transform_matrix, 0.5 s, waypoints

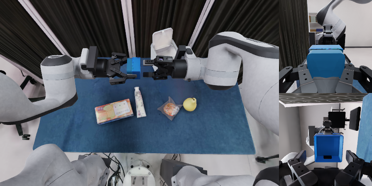R 415 19 352, -10 100 0, 1 0 -100, 85. L 417 65 347, 9 -100 -2, -100 -9 0, 56. Camera 116 -1 863, 36 6 -93, 10 -99 -2
right matrix: 0.995 0.008 -0.095 0.415 0.095 0.000 0.995 0.019 0.008 -1.000 -0.001 0.352; gripper: 0.085
left matrix: 0.004 -0.996 0.093 0.417 -0.017 -0.093 -0.996 0.065 1.000 0.002 -0.017 0.347; gripper: 0.056

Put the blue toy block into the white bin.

right matrix: 0.996 -0.004 -0.093 0.415 0.093 0.001 0.996 0.018 -0.004 -1.000 0.001 0.353
left matrix: -0.004 -0.995 0.097 0.416 0.001 -0.097 -0.995 0.063 1.000 -0.004 0.002 0.350; gripper: 0.016
